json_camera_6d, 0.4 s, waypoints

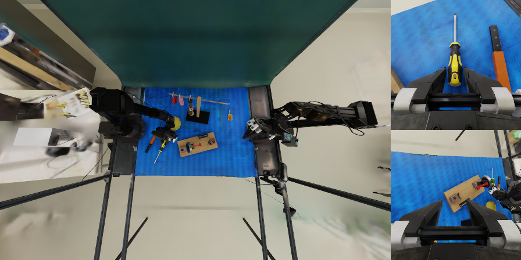R 258 43 534, -55 60 58, -83 -31 -47, 44. L -221 92 776, -32 81 49, -90 -42 10, 28. Camera 802, 0 -20 -98
{"right": {"position": [0.258, 0.043, 0.534], "rotation": [0.098, 0.738, -0.668, -0.829, -0.311, -0.465], "gripper": 0.044}, "left": {"position": [-0.221, 0.092, 0.776], "rotation": [-0.288, 0.411, -0.865, -0.903, -0.417, 0.103], "gripper": 0.028}}

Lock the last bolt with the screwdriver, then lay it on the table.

{"right": {"position": [0.258, 0.043, 0.534], "rotation": [0.097, 0.739, -0.667, -0.829, -0.312, -0.465], "gripper": 0.045}, "left": {"position": [-0.231, 0.096, 0.777], "rotation": [-0.254, 0.396, -0.882, -0.907, -0.414, 0.075], "gripper": 0.045}}
